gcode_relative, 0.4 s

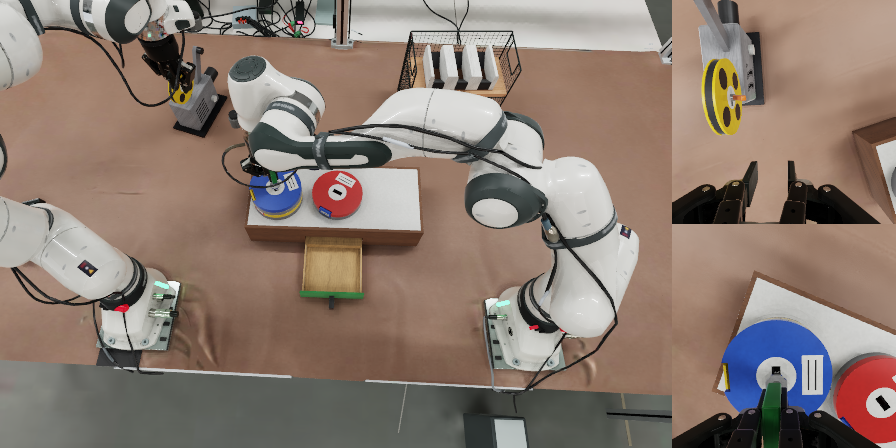R 264 163 227, -4 -2 -100, 41 -91 0, 14. L 478 420 297, -1 0 -100, -32 -95 0, 32. Camera -248 -16 1116, 40 1 -92, 5 -100 1

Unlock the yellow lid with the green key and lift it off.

T1 G91 G1 X-0.4 Y-0.3 Z0.7 A0.0 B0.0 C0.0 S0.2
T2 G91 G1 X0.0 Y0.0 Z0.0 A0.0 B0.0 C0.0 S31.9
